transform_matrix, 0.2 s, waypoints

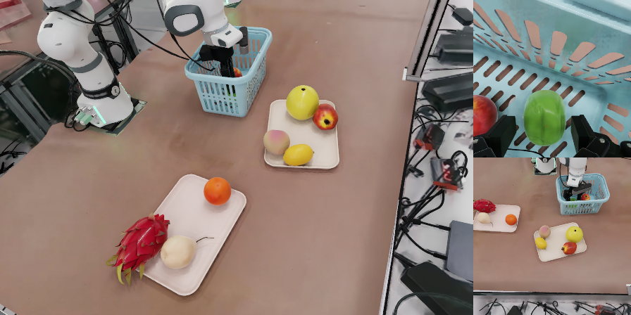R 413 203 64, 14 2 -99, 40 -91 3, 67. Camera 860 -604 732, -34 56 -75, 91 40 -11
matrix: 0.905 0.403 0.137 0.413 0.403 -0.915 0.024 0.203 0.135 0.033 -0.990 0.064; gripper: 0.067

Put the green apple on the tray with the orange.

matrix: 0.905 0.401 0.140 0.415 0.402 -0.915 0.026 0.202 0.139 0.033 -0.990 0.053
